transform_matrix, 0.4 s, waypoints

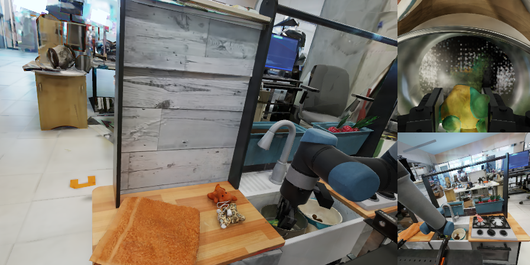R 626 20 40, 2 9 -100, -80 59 4, 32. Camera 266 489 490, 85 -39 -35, -36 -92 15
matrix: -0.594 -0.804 0.017 0.626 -0.800 0.593 0.093 0.020 -0.085 0.042 -0.995 0.040; gripper: 0.032

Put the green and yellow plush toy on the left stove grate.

matrix: -0.587 -0.809 0.015 0.625 -0.807 0.587 0.060 0.005 -0.057 0.023 -0.998 0.151; gripper: 0.022
